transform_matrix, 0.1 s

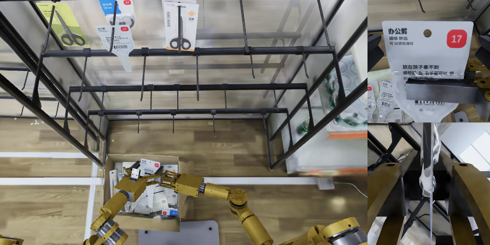R 334 96 591, 31 93 -21, -61 36 71, 7. L 366 83 626, 61 -35 -71, -30 -93 21, 90. Camera 68 -50 1909, 35 -1 -94, -5 -100 -1
right matrix: -0.729 -0.609 0.313 0.334 0.096 0.362 0.927 0.096 -0.678 0.706 -0.206 0.591; gripper: 0.007
left matrix: 0.731 -0.298 0.614 0.366 -0.083 -0.932 -0.353 0.083 0.678 0.208 -0.706 0.626; gripper: 0.090

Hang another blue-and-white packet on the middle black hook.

right matrix: -0.727 -0.613 0.310 0.325 0.091 0.361 0.928 0.099 -0.680 0.703 -0.207 0.600; gripper: 0.000
left matrix: 0.731 -0.297 0.614 0.366 -0.082 -0.932 -0.353 0.083 0.677 0.208 -0.706 0.626; gripper: 0.091
